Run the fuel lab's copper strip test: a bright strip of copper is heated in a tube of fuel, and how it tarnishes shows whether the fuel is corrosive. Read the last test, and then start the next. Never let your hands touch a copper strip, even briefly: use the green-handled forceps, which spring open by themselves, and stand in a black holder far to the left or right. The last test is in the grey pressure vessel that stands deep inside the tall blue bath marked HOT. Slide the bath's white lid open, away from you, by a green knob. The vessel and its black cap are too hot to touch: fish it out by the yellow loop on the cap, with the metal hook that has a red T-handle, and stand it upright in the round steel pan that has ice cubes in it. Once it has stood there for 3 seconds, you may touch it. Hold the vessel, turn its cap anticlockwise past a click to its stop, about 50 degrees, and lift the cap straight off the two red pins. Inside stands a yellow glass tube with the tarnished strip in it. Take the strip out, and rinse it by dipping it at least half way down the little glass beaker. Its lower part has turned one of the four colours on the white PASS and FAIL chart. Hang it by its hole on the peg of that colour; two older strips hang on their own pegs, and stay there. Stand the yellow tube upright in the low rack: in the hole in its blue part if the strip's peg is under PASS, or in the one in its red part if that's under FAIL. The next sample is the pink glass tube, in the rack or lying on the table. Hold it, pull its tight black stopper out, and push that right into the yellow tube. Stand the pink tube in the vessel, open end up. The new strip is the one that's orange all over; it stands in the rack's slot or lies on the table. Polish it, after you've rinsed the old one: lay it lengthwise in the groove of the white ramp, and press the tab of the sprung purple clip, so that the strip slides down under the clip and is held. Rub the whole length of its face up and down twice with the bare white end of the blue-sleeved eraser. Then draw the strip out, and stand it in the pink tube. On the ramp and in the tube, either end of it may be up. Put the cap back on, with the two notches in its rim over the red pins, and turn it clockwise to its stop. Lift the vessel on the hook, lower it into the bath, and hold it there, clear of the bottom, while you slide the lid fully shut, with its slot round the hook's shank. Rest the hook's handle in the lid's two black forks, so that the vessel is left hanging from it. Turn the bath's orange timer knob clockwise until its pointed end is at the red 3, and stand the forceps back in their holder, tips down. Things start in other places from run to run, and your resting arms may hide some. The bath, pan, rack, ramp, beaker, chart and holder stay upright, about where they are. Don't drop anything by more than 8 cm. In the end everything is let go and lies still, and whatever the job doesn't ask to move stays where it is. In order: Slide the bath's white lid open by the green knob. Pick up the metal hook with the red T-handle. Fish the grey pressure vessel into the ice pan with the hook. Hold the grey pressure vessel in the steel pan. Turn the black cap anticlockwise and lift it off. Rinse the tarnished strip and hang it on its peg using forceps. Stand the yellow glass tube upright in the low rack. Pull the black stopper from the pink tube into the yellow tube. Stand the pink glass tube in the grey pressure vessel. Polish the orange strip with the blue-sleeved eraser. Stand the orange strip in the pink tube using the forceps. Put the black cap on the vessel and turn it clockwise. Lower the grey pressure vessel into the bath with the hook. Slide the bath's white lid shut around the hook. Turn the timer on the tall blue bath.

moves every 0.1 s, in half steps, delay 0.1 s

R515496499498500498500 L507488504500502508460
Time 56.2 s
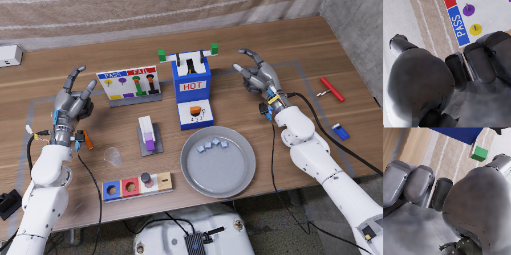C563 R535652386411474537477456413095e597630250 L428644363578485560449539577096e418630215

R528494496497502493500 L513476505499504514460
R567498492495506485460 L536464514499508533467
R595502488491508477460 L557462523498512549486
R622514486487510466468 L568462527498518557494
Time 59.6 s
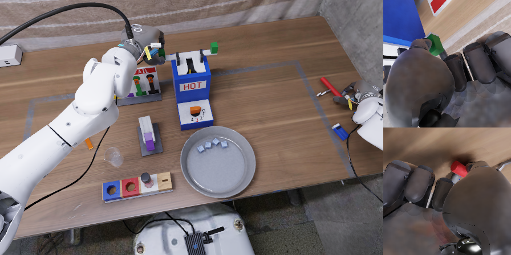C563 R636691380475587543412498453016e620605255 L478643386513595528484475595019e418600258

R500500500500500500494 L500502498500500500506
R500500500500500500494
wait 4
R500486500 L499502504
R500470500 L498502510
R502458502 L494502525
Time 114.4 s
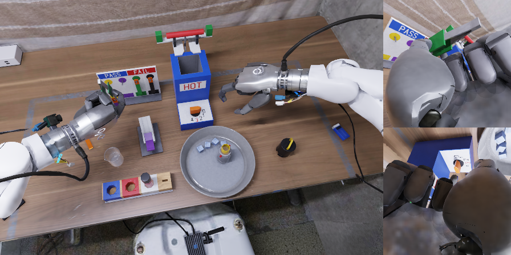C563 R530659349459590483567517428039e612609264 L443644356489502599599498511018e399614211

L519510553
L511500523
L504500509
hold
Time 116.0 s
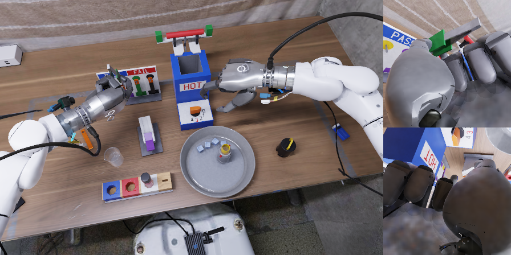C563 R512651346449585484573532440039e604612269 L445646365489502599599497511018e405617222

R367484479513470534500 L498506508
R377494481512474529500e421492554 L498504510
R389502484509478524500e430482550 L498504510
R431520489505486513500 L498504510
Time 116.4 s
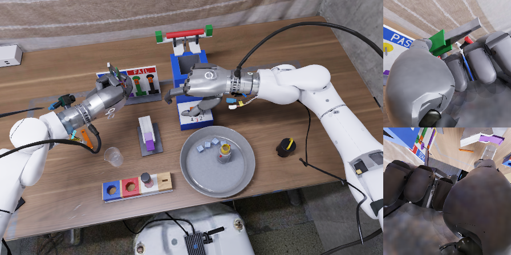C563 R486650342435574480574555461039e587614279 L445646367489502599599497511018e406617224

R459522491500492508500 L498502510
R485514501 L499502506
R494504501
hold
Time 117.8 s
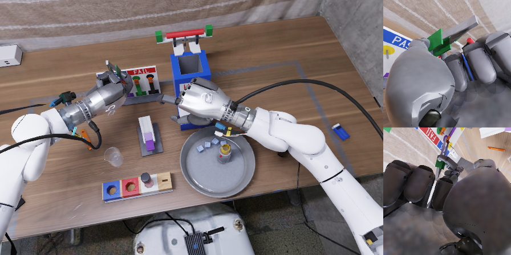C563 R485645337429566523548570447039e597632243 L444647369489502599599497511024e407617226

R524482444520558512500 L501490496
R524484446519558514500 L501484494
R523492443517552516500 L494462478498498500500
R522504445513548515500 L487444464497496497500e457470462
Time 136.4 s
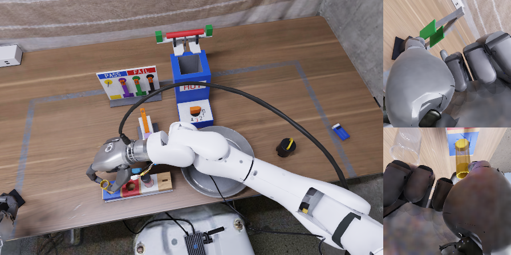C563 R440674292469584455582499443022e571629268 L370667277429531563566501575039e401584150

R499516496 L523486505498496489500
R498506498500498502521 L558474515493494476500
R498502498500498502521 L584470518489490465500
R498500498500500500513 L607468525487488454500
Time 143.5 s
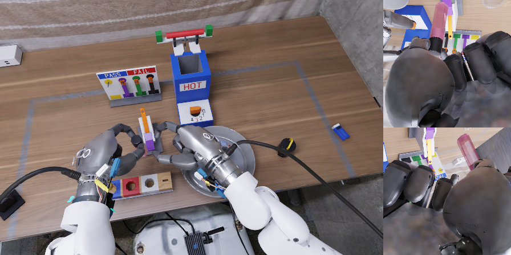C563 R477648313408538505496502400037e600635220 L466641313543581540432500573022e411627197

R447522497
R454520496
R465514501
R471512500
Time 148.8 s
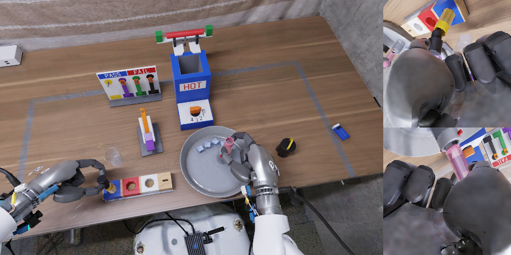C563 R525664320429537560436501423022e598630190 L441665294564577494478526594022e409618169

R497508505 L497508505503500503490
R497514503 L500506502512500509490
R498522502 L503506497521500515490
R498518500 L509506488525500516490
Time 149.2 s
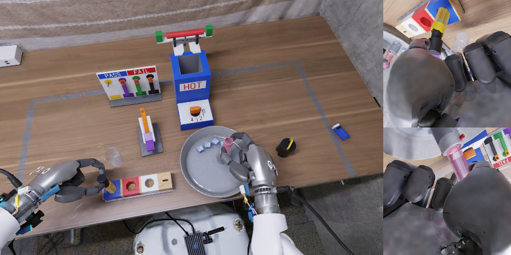C563 R525667321429537560436501423022e597631191 L440667295558582501476516596022e411618167

R498506500 L509508486525500516490
L506506489514500509490
L504502493
hold
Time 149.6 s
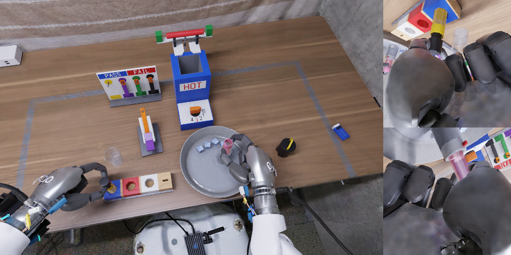C563 R525668321429538560436501423022e597631191 L442667293552585510476503597022e414618162

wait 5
R500516500 L500510500
R500534500 L500518500
R500536498 L500522498
R500524498 L500518500
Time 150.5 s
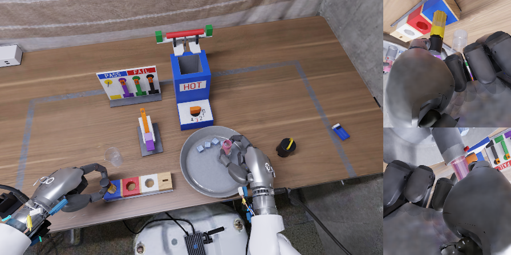C563 R525672321429537560436501423022e596631192 L441669293552585510476503597022e414618162

R500510500500500500523 L500512500
R500506500500500500523 L498514498
R500502500500500500514 L498512498
L497512497
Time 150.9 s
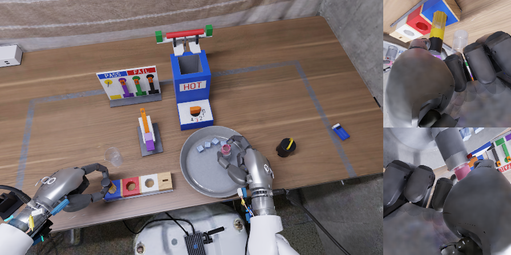C563 R525673321429537560436501423038e596631192 L442670293552585511476502597022e414618162

R510486492 L497512497
R518470485 L497512495
R525460481 L497512495
R525458479 L497512495
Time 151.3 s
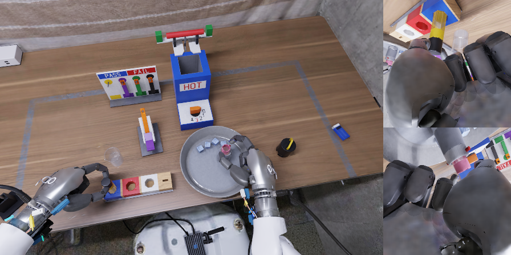C563 R527668319429537560436501423039e598630190 L442670293552585511476502597022e414618162

R517476487 L497512495
R509492496 L497512495
R504502499 L497512495
L497512495
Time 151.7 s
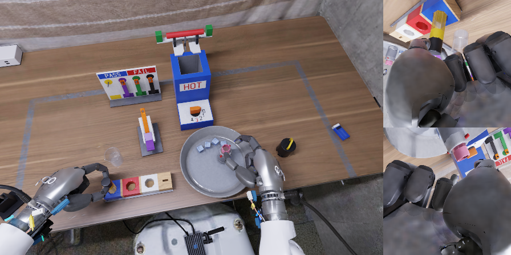C563 R529665317429537560436501423039e601627187 L442670293552585511476502597022e414618162

L497512495
L497512495
L497512495
L497512495
L497512495
L497512495
L497512495
L497512495
L497512495
R514492503 L497508495
R525484506498502500500 L497504495
R565466512495506495500 L497504495498498500523
R596456519492508492500 L497506497498498500523
R626458525488510487500 L498504498498500500515
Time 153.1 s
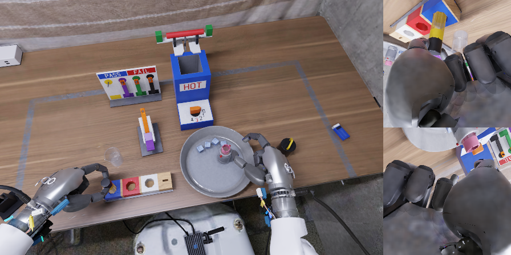C563 R537661318431540560434499425039e604624186 L441670293552585511475503597032e414618162

R640470526487512485500
R645484528485516482500 L500490500
R647492528483516482500 L498480502
R645500529481516482500 L486452499503502505500
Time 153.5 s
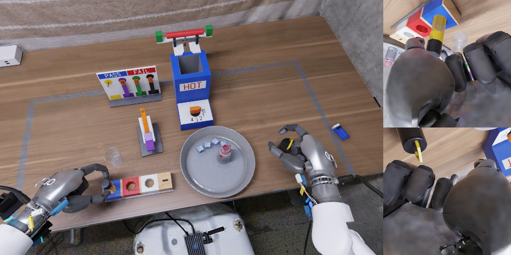C563 R562658323440553559428496430039e611617184 L441670293552585510475504597040e414618162

R647502530482518480500 L474430496502502509500
R643512531480518479500 L438440484509512533500
R643520531480518481500 L407464474515522552500
R642526535481518482500 L400486472515524561500
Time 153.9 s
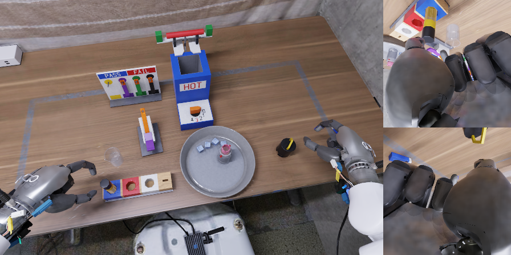C563 R593663328455571555420495440039e618613190 L431660290535593511484494599040e410612159

R642532533481518482500 L407498474513522562500
R638544534481516484500 L422500475514524560500
R636552534483514484500 L429500476514524558500
R614568533486512487500 L433502479516524559500
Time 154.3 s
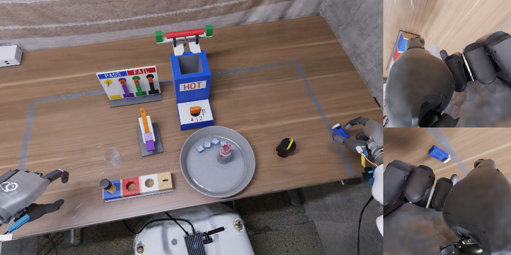C563 R616670333468581549414497448039e622612199 L415661285498598517503483598040e407605156

R592582530488510489500 L437502480516526559500
R549574521491508494500 L439504479514526558500
R519554514495504495500 L439506479514524558500
R500526508 L441508479514524556500
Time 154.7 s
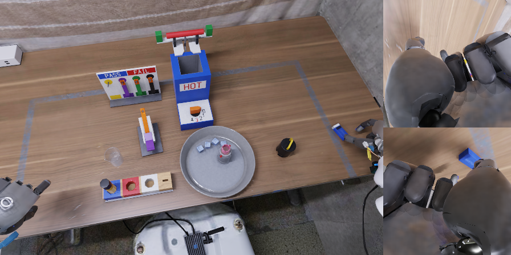C563 R631684338476586545411499454039e623614208 L398663281456583533533480592040e409601150

R499510504 L441510481514524556500
L434514482512524556500
L433520479512524556500
L425526480511520552500
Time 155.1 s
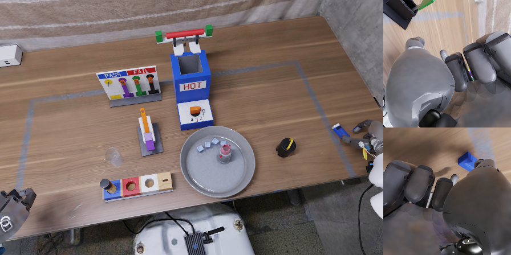C563 R631685339476586544411499454039e623615210 L385664279435558549553488584040e411598145

L422532483510518547500
L436528492507514532500
L457522501504508517500
L478508506502504509500
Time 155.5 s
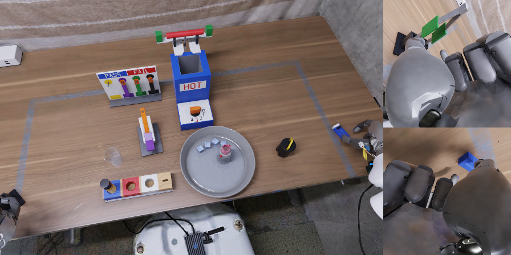C563 R631685339477586544411500454039e623615210 L371668276428534560564501577040e412598145

L493504503
hold
L502498502
L501498504
L501498504
hold
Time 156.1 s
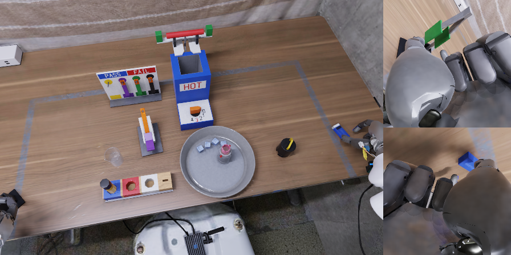C563 R631686339477586544411500454039e623615210 L369669277428532561565502576040e411599146

hold
hold
R494514509 L490500516502500498500
R488528516498502500500 L481500531505500497500
R486532517 L477500530
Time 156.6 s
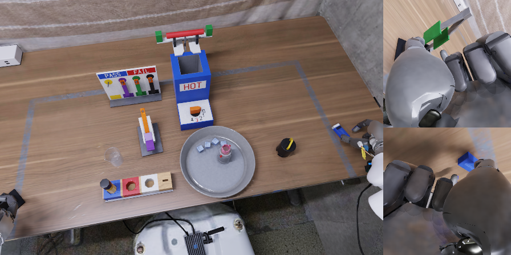C563 R630688340477587544411500454039e622616211 L367669280428532562565500576040e410600148

R489526514 L481504522
R494518509 L487506514
R497512505 L490504508
R498506502500500502469 L495500503502500500482
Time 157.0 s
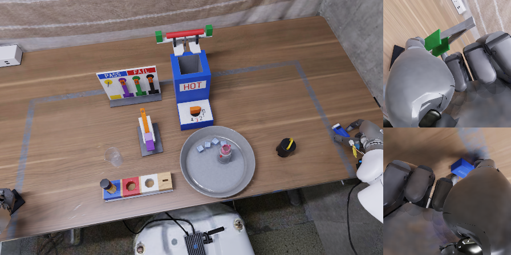C563 R629691342477587544411500455039e621618214 L365670283428531562565500576040e408602152

R498504500500500502469 L498498502502500500482
R498504498500500502488 L500500500500500500492
R501504496500500500495
R501504496500500500495
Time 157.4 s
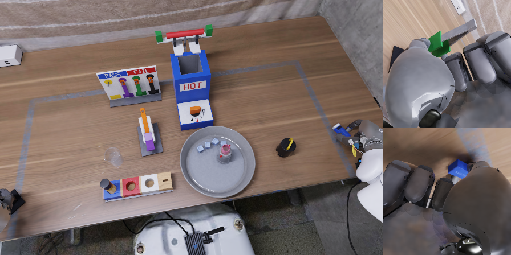C563 R629691343477587544411500454018e620618215 L364670283428531562565499576023e408602152

R501504496498500502495
R500502498498502502505
R500502498
hold
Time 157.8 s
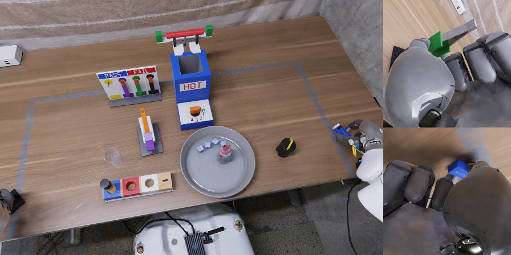C563 R629691343477587544411499455018e620618215 L364670283428531562565499576023e408602152

hold
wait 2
R498492498 L500484500
R498482498 L500468500
R490452508503496497500 L500442502
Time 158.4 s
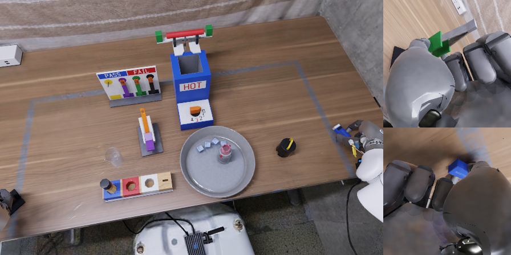C563 R628691341477587543411498455018e621617215 L364668283428532562565499576023e408600151

R485422521508492493500 L500426502
R450402540516478485500 L505428503500500498500
R422402549519470480500 L509436504499500494500
R389420539522462474500 L526454512497500487500
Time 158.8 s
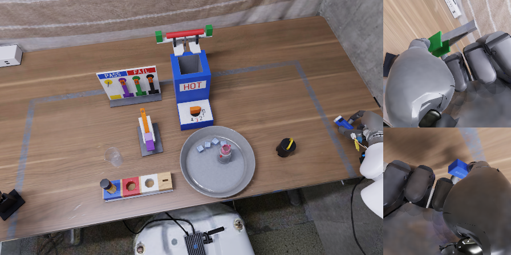C563 R623678346479586546415507448018e624614215 L365657283428534561564498576023e407596149

R376436526524458473500 L539464519494498480500
R363454511523454470500 L567478529488496461500
R361460507525452469500 L586486537484494443500
R361468500526450467500 L585484541483494439500
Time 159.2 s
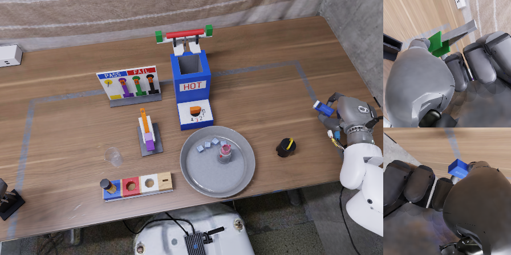C563 R596664351483581556441537428018e627609218 L379652287440559554559486580023e402592153

R366476495526448467500 L575484539482494441500
R371482492526448467500 L562488536482492441500
R378482494526450465500 L560494534483492439500
R383488493526450465500 L557500531481492438500
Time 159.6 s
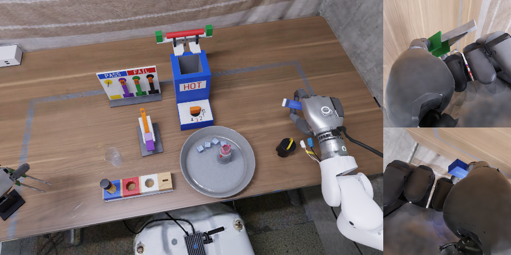C563 R574659350481574564475559424018e629606223 L394650293468584544547474584023e396592163

R383486493526450465500 L557506529481492438500
R387488492526450465500 L556510526481492438500e478500563
R389488492528450465500 L558516525479492438500e482506562
R393490493528452465500 L562516528479492436500
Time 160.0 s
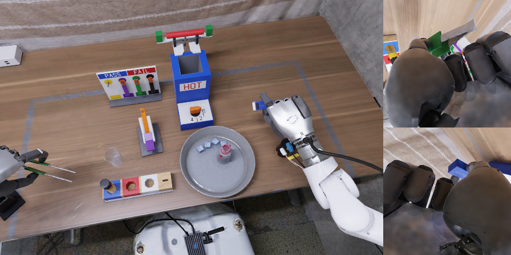C563 R548656348474566571523575438018e629605232 L409649299514594530526467591023e391591177

R393490493526452467500 L563518528479492438500
R391488493528452467500 L568526525477492438500
R391486495530450466500 L576530527477492438500e518578547
R387488492528452465500 L584536528478494440500e532600540
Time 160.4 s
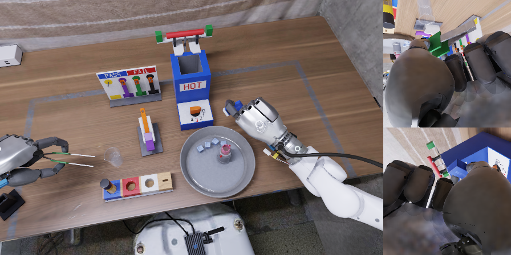C563 R529656345466561572555575463018e626606239 L421650304549584520508472596023e389594187

R387486492528452467500 L590530536484494441500
R380488488528452467500 L565528529488496461500
R378490488530452468500 L543532518491498476500
R371492482527452469500 L518516512497498487500
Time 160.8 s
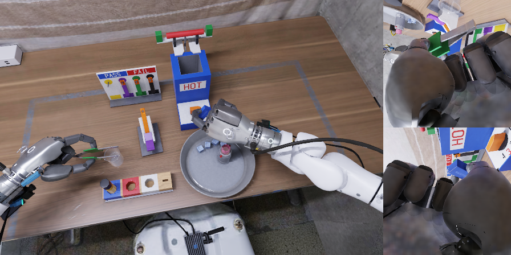C563 R503657340455556570581558505018e619611250 L437656310576564514497483598023e396610193

R369496480527454469500 L505506505
R369504470524456473500
R371514462522460474500
R396532453519466478500
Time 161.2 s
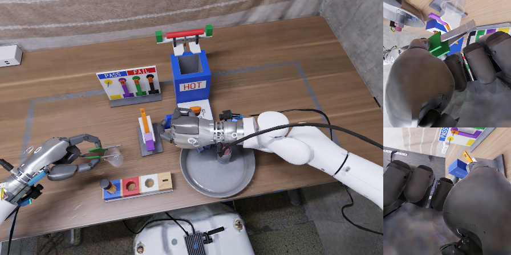C563 R481660334448555565585539535018e609615261 L438657310577562514496483598023e397612195

R420544446516470483500
R454544457509480488500
R474532470504488491500
R490512490503494497500
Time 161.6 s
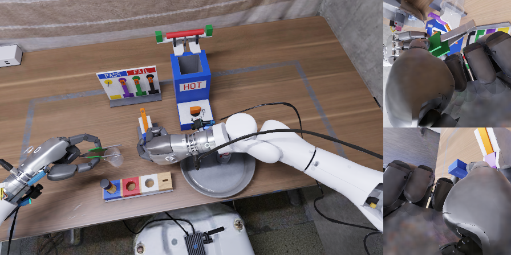C563 R467668325443556561581524554018e599619267 L437657310577562514496483598023e397612195

R495502497
hold
hold
R500496502
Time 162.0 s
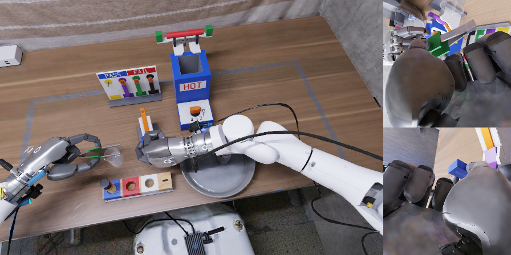C563 R466669324442556560580524555018e598619267 L437657310577562514496483598023e397612195

R500496502
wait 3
R502508498
R505518495
R505526495
R504530493
R501528494
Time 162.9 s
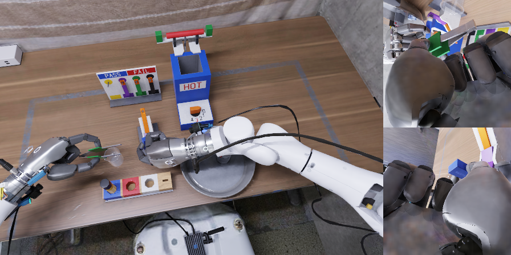C563 R467672324442555561580524555018e598620267 L437657310577562514496483598023e397612195

R503528495
R503520495
R503514495
R503510497
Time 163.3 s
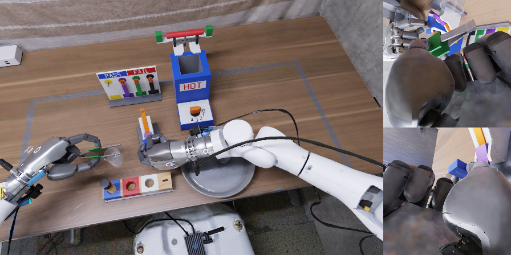C563 R467674324442554561580524555018e597621266 L437657310577562514496483598023e397612195

R503510497
R503510497
R503510497
R503508497
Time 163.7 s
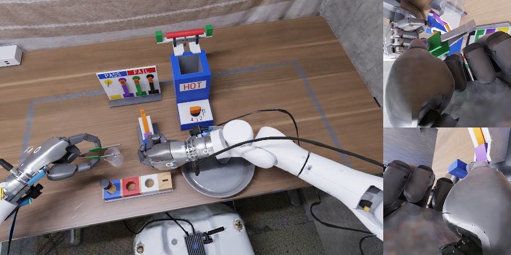C563 R467674324442555560580524555018e597621266 L437657310577562514496483598023e397612195

R501506496
R501504496
R500504498
hold
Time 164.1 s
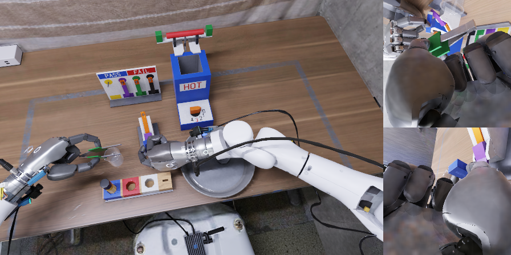C563 R467675324442555560580524555018e597621266 L437657310577562514496483598023e397612195

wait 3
R500494500
R500486500
R497468516497500503500
R493452531496500507500
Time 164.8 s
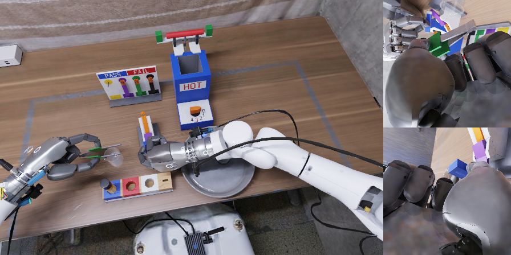C563 R467674323442556559580525554018e596621267 L437657310577562514496483598023e397612195

R487448569495502513500
R481448596492502517500
R480446612495504511500
R478440612501504504500
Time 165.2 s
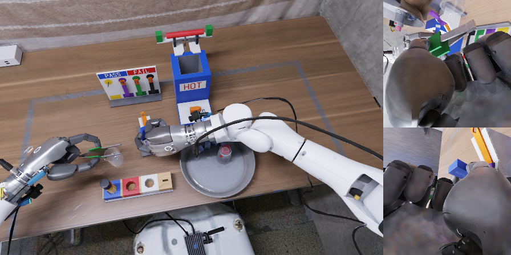C563 R465668334438556556578533553018e591619272 L437657310577562514496483598023e397612195

R479458586
R484480562
R497502524
R502506498e505492505
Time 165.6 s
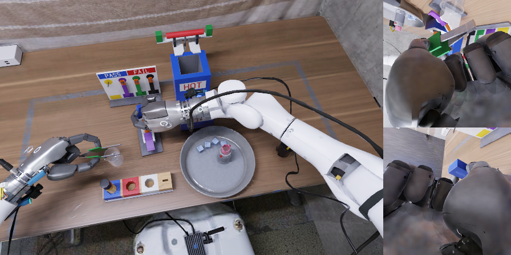C563 R461663348438555557578534552018e583616279 L437657310577562514496483598023e397612195

R507518475e520498494
R510532461
R513540452
R514540454
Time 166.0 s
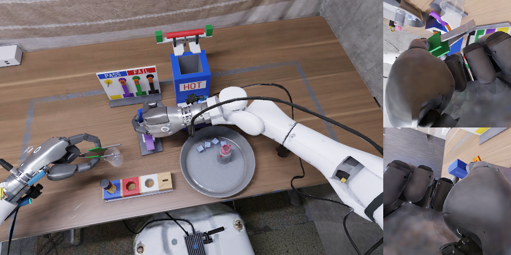C563 R463667342438554557578534552018e586617277 L437657310577562514496483598023e397612195

R512530466
R509520475
R504504499
R500496510
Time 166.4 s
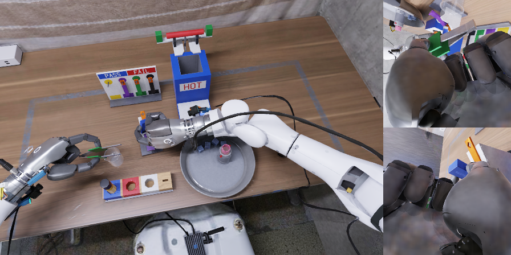C563 R464671338438554557578534552018e588618275 L437657310577562514496483598023e397612195

R496484530
R492472545
R490462555
R485452558e475468538
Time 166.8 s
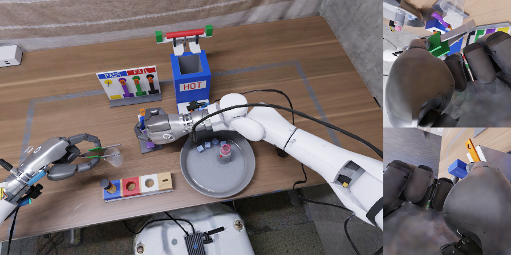C563 R463670342439556556578534552018e586617277 L437657310577562514496483598023e397612195

R487456548e483470533
R492466535
R496488507
R499500494
